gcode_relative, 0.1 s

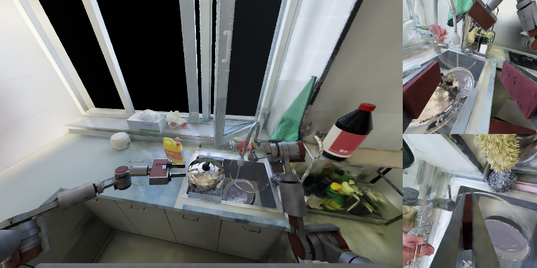R 592 -401 444, 50 -42 -76, -86 -15 -49, 0. L 513 115 477, 14 -98 -17, -97 -17 17, 62. Base. Camera 55 0 1034, 82 2 -58, 1 -100 -3

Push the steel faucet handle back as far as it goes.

T1 G91 G1 X4.2 Y-3.4 Z-2.7 A0.4 B0.4 C0.0 S0.0
T2 G91 G1 X0.0 Y0.0 Z0.0 A0.0 B0.0 C0.0 S62.3
